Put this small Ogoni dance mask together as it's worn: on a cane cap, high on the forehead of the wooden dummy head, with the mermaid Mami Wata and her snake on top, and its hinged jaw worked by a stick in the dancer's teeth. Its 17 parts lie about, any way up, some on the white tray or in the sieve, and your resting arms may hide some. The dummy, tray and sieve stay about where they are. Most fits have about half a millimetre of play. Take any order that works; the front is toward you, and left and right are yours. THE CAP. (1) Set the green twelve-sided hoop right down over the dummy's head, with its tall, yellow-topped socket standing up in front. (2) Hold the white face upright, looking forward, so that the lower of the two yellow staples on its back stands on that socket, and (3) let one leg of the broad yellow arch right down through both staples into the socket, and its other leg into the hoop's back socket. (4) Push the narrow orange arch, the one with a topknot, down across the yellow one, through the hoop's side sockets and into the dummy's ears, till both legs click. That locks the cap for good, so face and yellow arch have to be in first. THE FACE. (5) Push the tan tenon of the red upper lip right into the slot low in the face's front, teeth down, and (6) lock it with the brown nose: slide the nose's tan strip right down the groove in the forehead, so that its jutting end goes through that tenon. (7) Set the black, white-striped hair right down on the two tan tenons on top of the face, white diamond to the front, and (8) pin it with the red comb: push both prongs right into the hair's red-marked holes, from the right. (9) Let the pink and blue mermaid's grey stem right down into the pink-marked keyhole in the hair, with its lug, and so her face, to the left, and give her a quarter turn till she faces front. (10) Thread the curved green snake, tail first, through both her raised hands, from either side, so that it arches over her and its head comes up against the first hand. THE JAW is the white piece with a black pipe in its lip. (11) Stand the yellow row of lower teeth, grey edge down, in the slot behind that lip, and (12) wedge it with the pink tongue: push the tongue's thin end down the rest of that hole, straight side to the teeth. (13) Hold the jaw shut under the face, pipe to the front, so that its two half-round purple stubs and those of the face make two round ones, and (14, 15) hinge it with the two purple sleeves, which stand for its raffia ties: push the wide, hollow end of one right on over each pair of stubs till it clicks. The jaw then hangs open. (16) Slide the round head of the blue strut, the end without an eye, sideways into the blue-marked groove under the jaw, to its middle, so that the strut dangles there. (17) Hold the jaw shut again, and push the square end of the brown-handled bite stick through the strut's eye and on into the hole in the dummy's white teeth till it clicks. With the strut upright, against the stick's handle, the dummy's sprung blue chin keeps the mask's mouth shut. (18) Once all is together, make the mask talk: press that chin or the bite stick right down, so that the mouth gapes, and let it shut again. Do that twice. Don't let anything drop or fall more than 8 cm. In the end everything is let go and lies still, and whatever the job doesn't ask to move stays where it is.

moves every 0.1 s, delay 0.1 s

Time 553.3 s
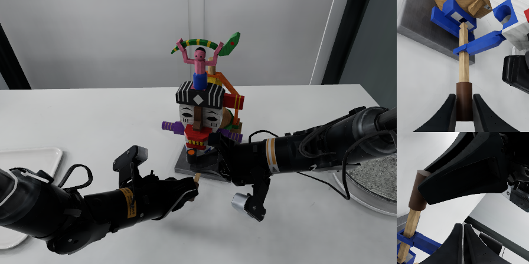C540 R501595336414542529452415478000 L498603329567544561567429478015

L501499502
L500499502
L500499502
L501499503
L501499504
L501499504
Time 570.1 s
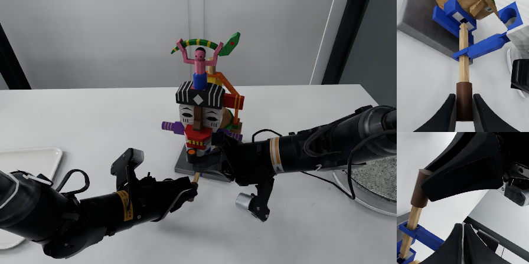C540 R502594335414542529452415478000 L498603329568540561562425480015

L500499502500501500490
L500499503500502500490
L500499503
L501500502
L501500503
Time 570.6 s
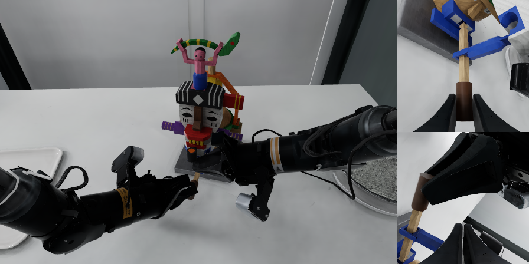C540 R502594335414542529452415478000 L498603329570540560562424479015

L501500503
L500500503
L500500503
L501500504
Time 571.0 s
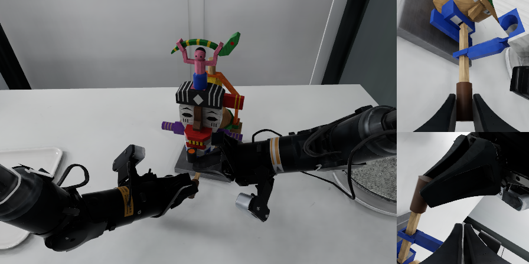C540 R502594335414542529452415478000 L498603330570540559562424479015

L501499505
L501499505
L501499505
L502499506
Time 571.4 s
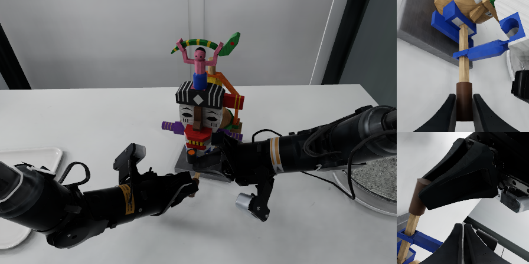C540 R502594335414542529452415478000 L498603331570540559562424479015

L502498507
L500500500
L500500500
hold
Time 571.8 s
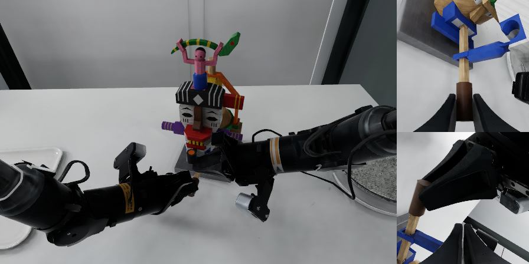C540 R502594335414542529452415478000 L498603332570541559562424479015

hold
L501499501
L501499502500499500490
L502499503
L501499504
L501498506
L502498507
L502498507
L502499507
L502499506
L500500500
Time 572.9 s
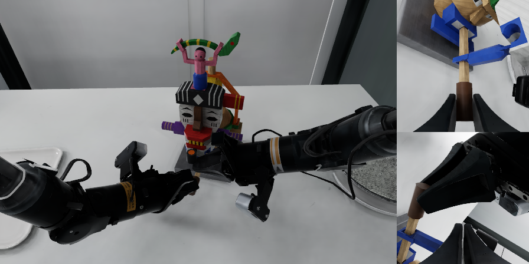C540 R502594335414542529452415478000 L498603332569541559562424479015

L500500500
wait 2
L499500499
hold
L499500498
L499500497
L498500496
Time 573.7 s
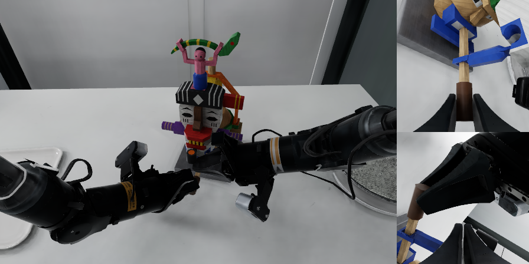C540 R502594335414542529452415478000 L498603332569541560562424479015

R500499500 L498500496
L498500495
R500498500 L497500494
L497500495
